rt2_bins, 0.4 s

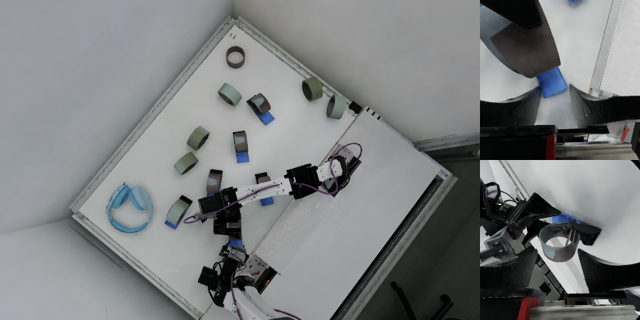R 178 150 92, -43 56 -71, 46 -54 -71, 91. L 124 218 22, 25 -78 -57, -95 -30 0, 60. Camera 292 -6 1184, 4 -6 -100, -78 -62 1

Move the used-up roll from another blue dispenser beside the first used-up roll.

0 123 134 119 128 128 128 0 128 128 128 128 128 128 173
